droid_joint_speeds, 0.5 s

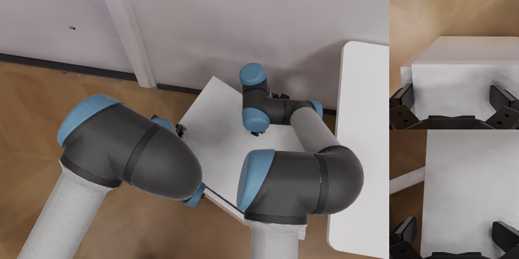R joints -175 -5 59 -128 -111 123, 679 -140 -278, -23 -38 -90, -90 43 5, 85. L joints -200 -15 104 -182 -92 -85, 537 184 -276, 3 -6 -100, 91 -42 5, 85. Camera 320 69 989, 23 4 -97, 16 -99 0

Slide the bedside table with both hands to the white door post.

[0.00, -0.03, 0.05, 0.01, 0.02, 0.02, 0.00, 0.00, 0.00, 0.01, -0.04, 0.00, 0.03, 0.00]
